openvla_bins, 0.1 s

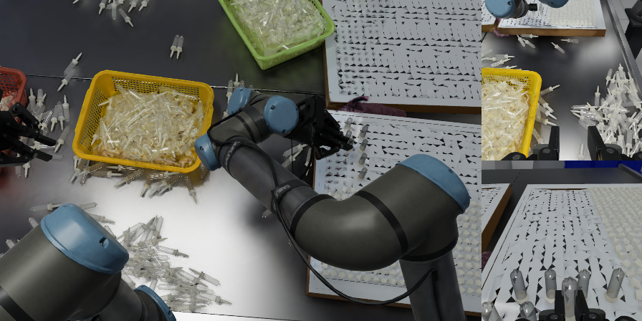R 264 -41 1315, 87 29 39, -11 90 -42, 12. L -391 -23 1066, 72 35 60, -8 90 -43, 29. Camera 1273, 0 -43 -90

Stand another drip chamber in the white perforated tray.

128 129 131 128 128 128 0 128 128 128 128 128 128 87
